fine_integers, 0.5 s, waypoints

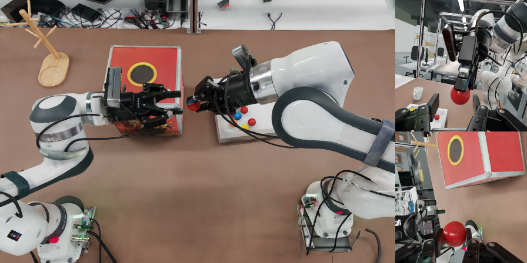R 233 -9 474, 13 77 -62, -21 -59 -78, 34. L 243 37 473, 3 -100 -2, -99 -4 17, 52. Camera -73 23 1027, 38 -5 -92, -9 -100 2
23325,-896,47354,-22188,3078,-375,3444,24296,3700,47256,13195,-10770,11018,5159

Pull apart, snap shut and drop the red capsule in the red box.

23540,-590,48141,-22204,3371,-261,35,23957,1344,47413,13002,-10720,10883,5227
